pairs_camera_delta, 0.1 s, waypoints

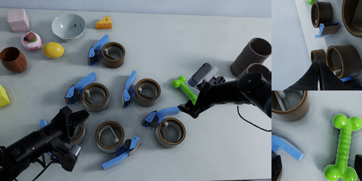R 180 21 708, -44 11 89, 67 -62 41, 99. L -143 70 601, 60 -41 69, -35 64 68, 1. Camera 704, 9 -46 -88

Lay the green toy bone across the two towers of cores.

R: position x=+39 y=-16 z=+21 rotation rx=+0.1 ry=+3.7 rz=+7.9 grip=+1 | L: position x=+0 y=-8 z=-5 rotation rx=+1.5 ry=+0.7 rz=-0.7 grip=+1
